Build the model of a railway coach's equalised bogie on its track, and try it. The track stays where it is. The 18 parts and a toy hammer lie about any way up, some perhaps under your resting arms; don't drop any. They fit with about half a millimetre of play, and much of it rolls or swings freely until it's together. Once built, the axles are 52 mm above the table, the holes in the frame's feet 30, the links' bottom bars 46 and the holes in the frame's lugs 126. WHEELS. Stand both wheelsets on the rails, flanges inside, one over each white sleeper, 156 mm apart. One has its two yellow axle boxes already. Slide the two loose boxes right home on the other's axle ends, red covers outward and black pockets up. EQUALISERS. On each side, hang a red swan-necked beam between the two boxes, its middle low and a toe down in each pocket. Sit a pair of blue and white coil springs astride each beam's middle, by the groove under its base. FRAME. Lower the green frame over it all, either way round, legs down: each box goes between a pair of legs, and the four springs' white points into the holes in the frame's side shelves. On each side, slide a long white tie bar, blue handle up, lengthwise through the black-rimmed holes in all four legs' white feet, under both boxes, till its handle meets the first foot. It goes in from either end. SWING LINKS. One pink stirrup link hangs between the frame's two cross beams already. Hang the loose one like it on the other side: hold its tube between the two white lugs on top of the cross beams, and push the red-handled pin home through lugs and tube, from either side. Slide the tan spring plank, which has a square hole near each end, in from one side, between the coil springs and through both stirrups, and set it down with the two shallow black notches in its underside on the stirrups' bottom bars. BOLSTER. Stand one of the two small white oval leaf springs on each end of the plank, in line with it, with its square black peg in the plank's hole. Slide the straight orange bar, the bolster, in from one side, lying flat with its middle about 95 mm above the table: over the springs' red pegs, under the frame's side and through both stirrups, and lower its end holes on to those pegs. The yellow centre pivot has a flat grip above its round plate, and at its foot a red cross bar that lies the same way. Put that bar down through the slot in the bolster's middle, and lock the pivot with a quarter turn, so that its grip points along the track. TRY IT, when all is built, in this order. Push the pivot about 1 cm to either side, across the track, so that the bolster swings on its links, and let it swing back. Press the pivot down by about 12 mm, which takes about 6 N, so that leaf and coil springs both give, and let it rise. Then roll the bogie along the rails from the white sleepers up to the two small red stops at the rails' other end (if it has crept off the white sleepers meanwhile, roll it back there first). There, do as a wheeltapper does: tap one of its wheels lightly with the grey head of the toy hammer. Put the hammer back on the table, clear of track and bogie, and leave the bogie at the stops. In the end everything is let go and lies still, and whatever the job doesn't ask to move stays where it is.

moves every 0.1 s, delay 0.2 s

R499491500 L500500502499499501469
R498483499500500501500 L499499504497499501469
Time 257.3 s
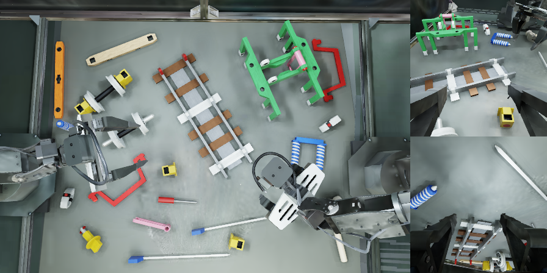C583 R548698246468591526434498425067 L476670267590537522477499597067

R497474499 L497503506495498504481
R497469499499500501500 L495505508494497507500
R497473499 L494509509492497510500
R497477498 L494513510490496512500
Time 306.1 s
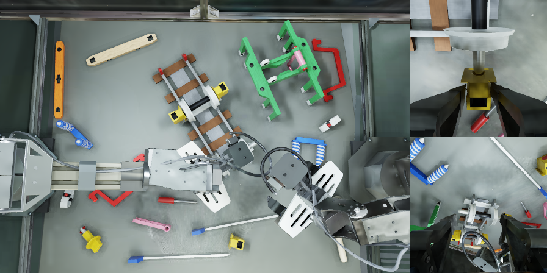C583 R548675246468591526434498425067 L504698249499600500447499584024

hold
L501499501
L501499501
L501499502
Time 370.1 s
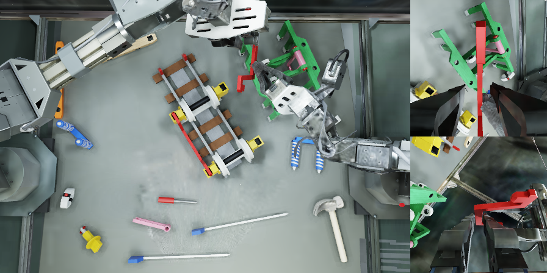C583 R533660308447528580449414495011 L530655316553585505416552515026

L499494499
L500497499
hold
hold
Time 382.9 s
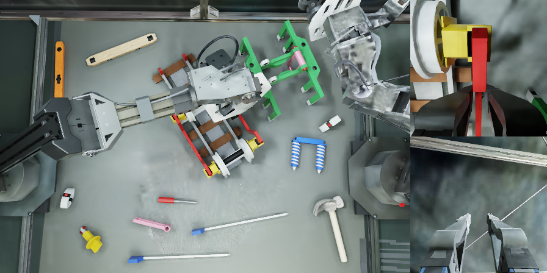C583 R543609334472499596488401496025 L528703292501600501415501447006

L498511498
L498507498
L499506498
L498505499
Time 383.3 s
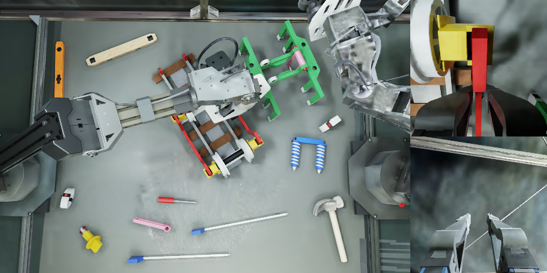C583 R543609334472499596488401496025 L528705292501600501415501447006

L499505499
L499505500
L498505499
L499503500
hold
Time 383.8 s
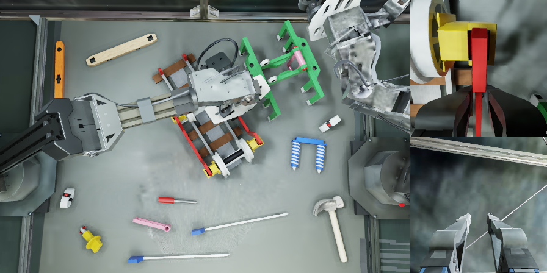C583 R543609334472500596487401496025 L528706292501600501415501447006

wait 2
L500499500500500500531
L500499500500500500531
L500499500500500500523
L500499500500500500505
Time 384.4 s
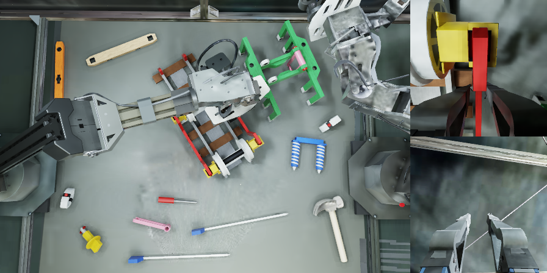C583 R543609334472500596487401496025 L528706292500600501415501447031

hold
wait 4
L503487501500500498500
L506475501501501497500
L504467502501500496500
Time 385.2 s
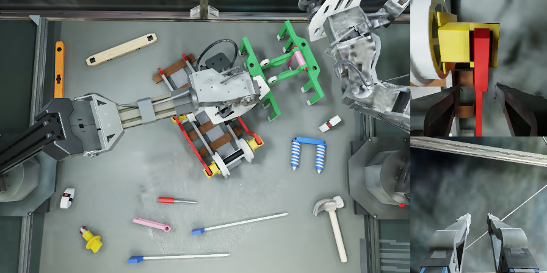C583 R543609334472500596487401496025 L527706292500600501415500447036

L502462501501500497500
L493456503500499498500
L485451503499498498500
L477454501499498497500
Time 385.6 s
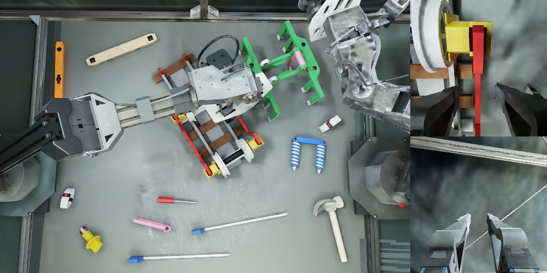C583 R543609334472500596487401496025 L527698291500600501415500447036

L469461500498498497500
L473474499
L481485498499499499500
L487491498
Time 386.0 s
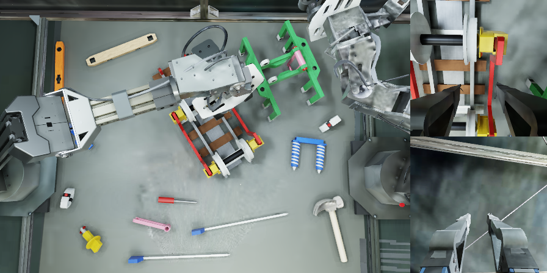C583 R543609334472500596487401496025 L518686291502600499417501445036

L489493497
L492491499
L492492500
L491492500499499499500
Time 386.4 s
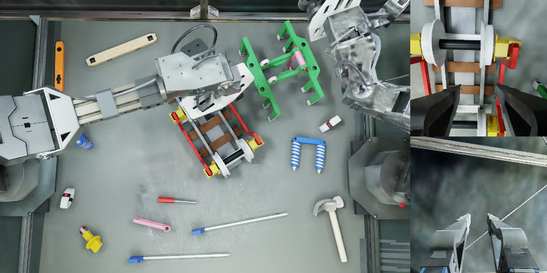C583 R543609334472500596487401496025 L515685290501600498417500445036

L492492501
L494493502
L497494502
L498494502
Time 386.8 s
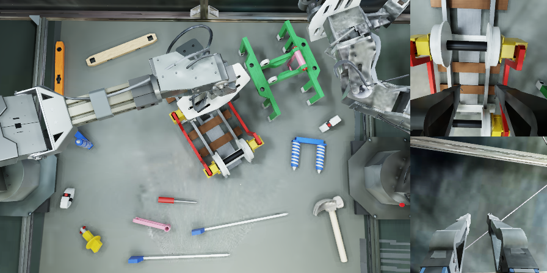C583 R543609334472500596487401496025 L514685290501600497417499444036

L498494501
L498494501
L498496501
L499497500
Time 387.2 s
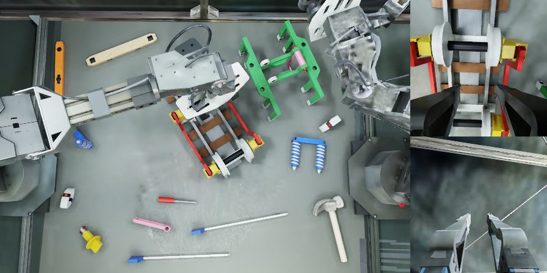C583 R543609334472500596487401496025 L513684290502600497417500444036

hold
hold
hold
hold
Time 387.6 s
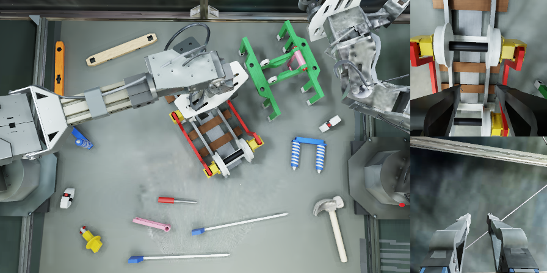C583 R543609334472500596487401496025 L513683290502600497417500444036

L498499502
L491498506
L480494512499499500500
L469490518498498499500
L458487522497497499500
L447487523496496499500
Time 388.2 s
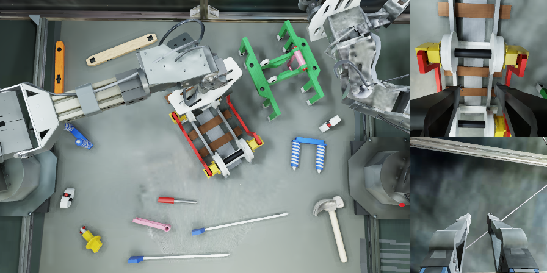C583 R543609334472500596487401496025 L505680295503600496417500444036

L439488520496496499500
L432490516495495499500
L427493510495495499500
L424498502495495498500
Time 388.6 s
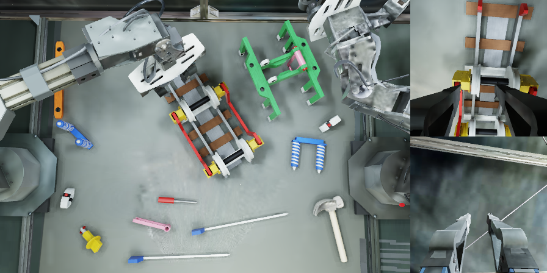C583 R543609334472500596487401496025 L483674302505599491420499440036

L422502495495495498500
L424507488495494498500
L428512480495494497500
L434517475495494497500
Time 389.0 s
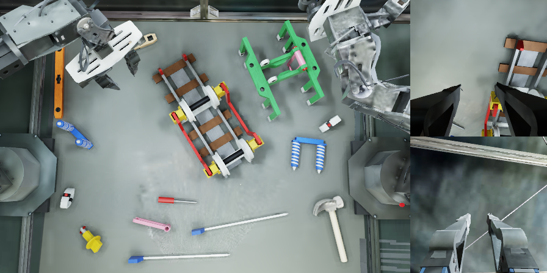C583 R543609334472500596487401496025 L455673301510599488424500435036

L441520470495494497500
L448523468495494498500
L457524469495495498500
L466524471495496498500
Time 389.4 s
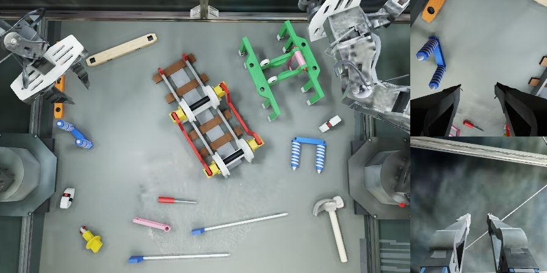C583 R543609334472500596487401496025 L435676293516598486428502431036

L474522474496496499500
L482520479496497500500
L490515486496498500500
L495510492496499501500
